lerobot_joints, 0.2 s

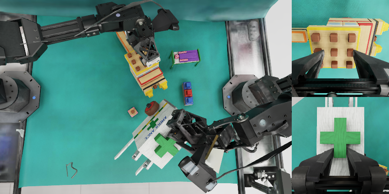R joints 28 -13 14 -10 62 -24, -157 -116 284, -9 49 -87, 59 73 35, 22. L joints 18 32 -28 -10 82 -12, 126 -35 155, -15 -11 -98, -85 -50 18, 54. Camera -145 -12 826, 18 -5 -98, 0 -100 5
{"right_j1.pos": 28.5, "right_j2.pos": -13.0, "right_j3.pos": 13.6, "right_j4.pos": -9.8, "right_j5.pos": 61.5, "right_j6.pos": -24.0, "right_grip.pos": 33, "left_j1.pos": 17.9, "left_j2.pos": 32.0, "left_j3.pos": -27.7, "left_j4.pos": -10.3, "left_j5.pos": 82.3, "left_j6.pos": -11.9, "left_grip.pos": 82}

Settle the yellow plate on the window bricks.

{"right_j1.pos": 28.5, "right_j2.pos": -13.0, "right_j3.pos": 13.6, "right_j4.pos": -9.8, "right_j5.pos": 61.5, "right_j6.pos": -24.0, "right_grip.pos": 0, "left_j1.pos": 17.0, "left_j2.pos": 32.4, "left_j3.pos": -26.7, "left_j4.pos": -10.0, "left_j5.pos": 81.8, "left_j6.pos": -12.1, "left_grip.pos": 81}
